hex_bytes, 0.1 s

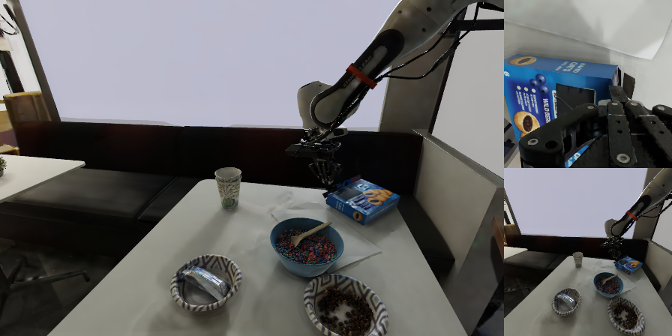R 258 395 748, 25 96 -13, -53 24 81, 2. Camera 466, -1 39 92, 100 2 0

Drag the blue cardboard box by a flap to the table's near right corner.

800800800800800800FFD
